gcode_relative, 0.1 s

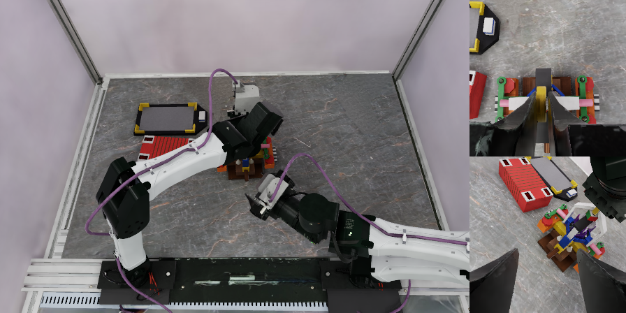R 164 -21 240, 67 73 -13, 73 -60 33, 60. L 367 7 201, 86 6 -50, 7 -100 -1, 9. Camera -172 6 956, 50 3 -86, 1 -100 -3

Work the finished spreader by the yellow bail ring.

T1 G91 G1 X0.0 Y0.0 Z0.0 A0.0 B0.0 C0.0 S60.4
T2 G91 G1 X-2.2 Y1.7 Z1.8 A0.8 B0.5 C0.0 S0.0
